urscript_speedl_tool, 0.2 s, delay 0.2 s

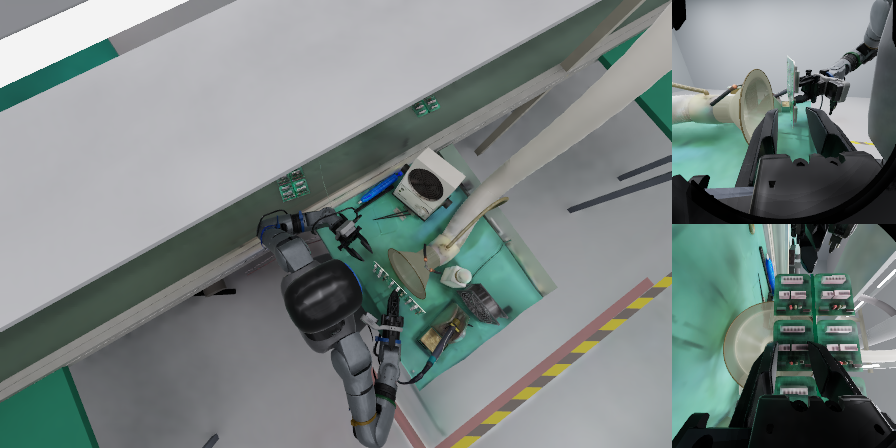R 173 943 -9, 13 13 98, -6 -99 14, 33. L 90 931 107, 67 -15 -72, -74 -4 -68, 32. Camera 1073, 0 98 21, 100 0 0

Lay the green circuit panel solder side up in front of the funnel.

speedl(in_tool([0.000, 0.000, 0.000, 0.00, 0.00, 0.00]), a=5) # right
rq_move(255) # right
speedl(in_tool([0.000, -0.003, 0.043, 0.01, 0.00, -0.01]), a=5) # left
rq_move(155) # left
